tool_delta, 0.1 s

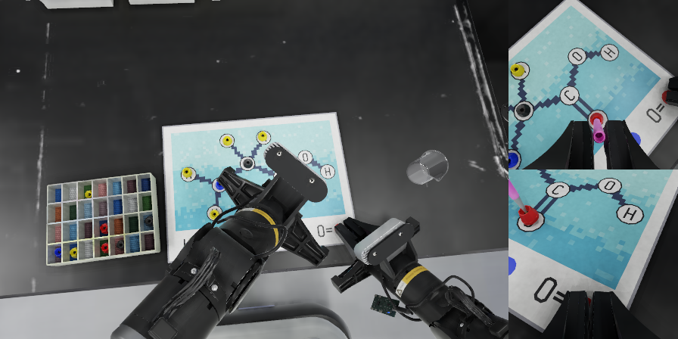R 177 614 71, -46 61 64, 81 0 59, 0. L 64 513 100, 38 81 44, 75 0 -66, 6. Camera 632, 4 96 27, 100 -4 0

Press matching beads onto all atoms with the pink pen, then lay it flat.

R494500500500496499500 L475501514500491500494
